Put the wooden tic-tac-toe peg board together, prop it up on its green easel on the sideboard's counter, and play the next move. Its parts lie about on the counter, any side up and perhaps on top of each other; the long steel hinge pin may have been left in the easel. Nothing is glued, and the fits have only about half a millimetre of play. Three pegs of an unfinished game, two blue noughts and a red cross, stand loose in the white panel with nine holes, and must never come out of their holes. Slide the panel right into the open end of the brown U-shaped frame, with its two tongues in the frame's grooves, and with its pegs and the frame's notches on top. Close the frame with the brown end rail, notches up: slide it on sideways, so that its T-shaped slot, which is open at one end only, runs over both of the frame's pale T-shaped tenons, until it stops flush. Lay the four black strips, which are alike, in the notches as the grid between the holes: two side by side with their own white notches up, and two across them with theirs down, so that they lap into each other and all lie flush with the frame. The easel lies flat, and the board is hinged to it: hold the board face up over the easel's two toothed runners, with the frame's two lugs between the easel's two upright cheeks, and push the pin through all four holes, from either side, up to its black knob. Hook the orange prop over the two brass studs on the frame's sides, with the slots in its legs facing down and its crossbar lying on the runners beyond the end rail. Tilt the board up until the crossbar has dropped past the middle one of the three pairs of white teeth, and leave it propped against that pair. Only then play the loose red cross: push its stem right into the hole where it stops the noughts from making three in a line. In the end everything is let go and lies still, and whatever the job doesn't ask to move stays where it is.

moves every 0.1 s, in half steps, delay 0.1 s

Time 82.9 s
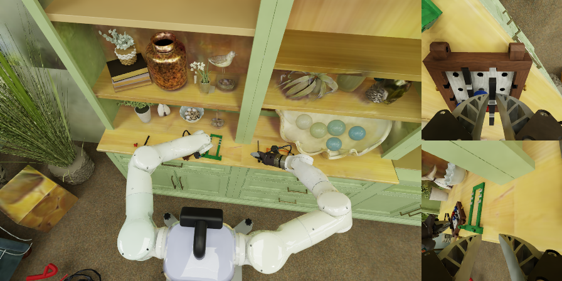C557 R563777403432553551562579500020e611693300 L467794420468587537423499436007e438695348

Le508492502
L500498504e508490502
L498494506
L498494504
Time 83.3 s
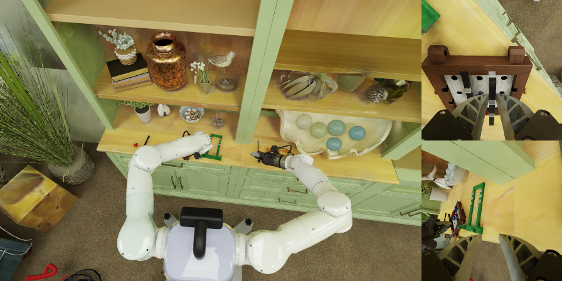C557 R563777403432553551562579500020e611693300 L467795420468588536423499436007e438694348

L500494504
L500496502
hold
hold
